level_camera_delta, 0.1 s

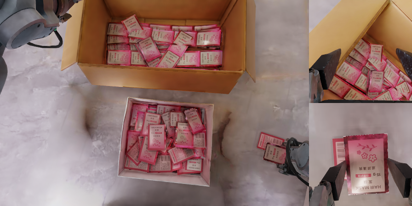R 383 648 -86, 22 97 -7, -30 0 -95, 59. L -211 433 313, -3 84 54, 79 -31 53, 75. Camera 713, -4 99 14, 100 4 0

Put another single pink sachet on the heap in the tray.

R470490509504498504490 L500500500500500500501
